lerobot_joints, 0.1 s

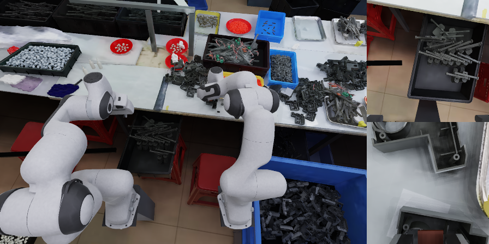R joints -2 45 10 -101 -13 145 61, 649 -218 32, 0 0 -100, -1 -100 0, 24. L joints 1 -38 0 -158 0 121 44, 336 310 318, 2 0 -100, 3 -100 0, 78. Camera -183 -32 1155, 50 1 -87, 0 -100 -1
{"right_j1.pos": -1.9, "right_j2.pos": 45.1, "right_j3.pos": 9.9, "right_j4.pos": -100.5, "right_j5.pos": -12.5, "right_j6.pos": 144.9, "right_j7.pos": 61.1, "right_grip.pos": 31, "left_j1.pos": 0.8, "left_j2.pos": -38.3, "left_j3.pos": 0.1, "left_j4.pos": -157.8, "left_j5.pos": 0.1, "left_j6.pos": 120.7, "left_j7.pos": 44.2, "left_grip.pos": 100}

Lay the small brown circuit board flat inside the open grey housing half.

{"right_j1.pos": -2.8, "right_j2.pos": 39.6, "right_j3.pos": 10.9, "right_j4.pos": -103.0, "right_j5.pos": -11.6, "right_j6.pos": 141.5, "right_j7.pos": 60.5, "right_grip.pos": 34, "left_j1.pos": 0.8, "left_j2.pos": -38.3, "left_j3.pos": 0.1, "left_j4.pos": -157.8, "left_j5.pos": 0.1, "left_j6.pos": 120.7, "left_j7.pos": 44.2, "left_grip.pos": 100}
